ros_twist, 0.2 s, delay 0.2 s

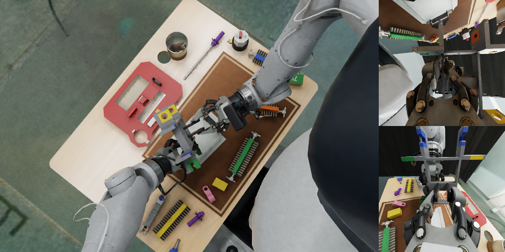R 300 -31 224, 39 92 -5, 89 -37 25, 35. L 291 11 165, -18 -82 -54, 89 -37 26, 5. Camera 224 105 1109, 10 -14 -98, -80 -60 0

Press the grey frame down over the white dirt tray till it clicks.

right_twist: {linear: {x: 0.000, y: -0.003, z: -0.004}, angular: {x: -0.01, y: 0.01, z: 0.00}}
right_gripper: {position: 0.000}
left_twist: {linear: {x: 0.004, y: -0.004, z: 0.000}, angular: {x: -0.01, y: 0.00, z: 0.01}}
left_gripper: {position: 0.024}
